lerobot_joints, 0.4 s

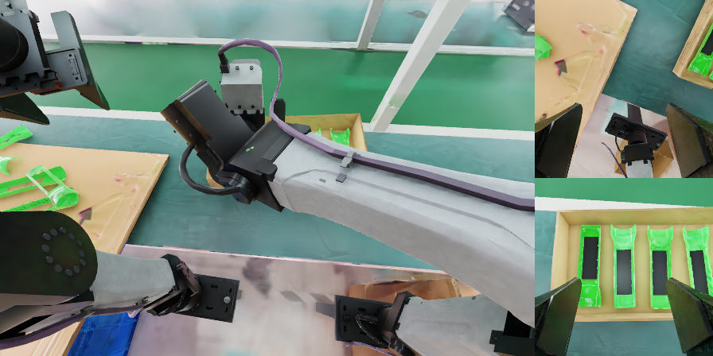R joints 61 96 73 -19 48 32, 307 111 196, 89 8 -45, 10 -99 2, 87. L joints 36 86 110 -87 5 9, 233 367 312, 40 19 -89, 43 -90 0, 87. Camera 23 28 549, 46 8 -88, 13 -99 -2
{"right_j1.pos": 61.0, "right_j2.pos": 96.3, "right_j3.pos": 73.4, "right_j4.pos": -18.8, "right_j5.pos": 47.6, "right_j6.pos": 32.2, "right_grip.pos": 99, "left_j1.pos": 35.9, "left_j2.pos": 86.4, "left_j3.pos": 109.8, "left_j4.pos": -87.2, "left_j5.pos": 4.8, "left_j6.pos": 9.2, "left_grip.pos": 100}

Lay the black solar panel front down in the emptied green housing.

{"done": true}
